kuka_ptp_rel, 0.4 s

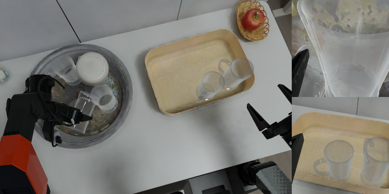R joints 0 46 -44 4 14 -2, 218 -293 287, 96 24 -14, 24 -97 0, 92. L joints -9 123 -103 65 -20 -157, 361 219 45, 0 -36 -93, 54 78 -31, 91. Camera 166 31 839, 24 -7 -97, -27 -96 0

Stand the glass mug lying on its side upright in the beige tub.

L: PTP_REL {A1 -0.14, A2 -0.28, A3 1.05, A4 -1.07, A5 -0.03, A6 -0.37}
L: GRIP(49.7)
